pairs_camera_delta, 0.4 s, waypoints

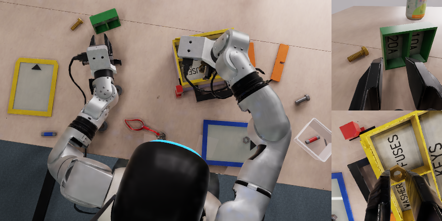R 94 -107 858, -26 15 95, 19 -96 20, 17. L -176 -192 928, -16 -93 33, 99 -15 7, 25. Camera 920, 0 -18 -98

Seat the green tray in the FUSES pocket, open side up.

R: position x=+57 y=+25 z=-13 rotation rx=-0.1 ry=-0.9 rz=+16.3 grip=-17 | L: position x=+36 y=+1 z=+4 rotation rx=+0.4 ry=-0.1 rz=-11.6 grip=-1
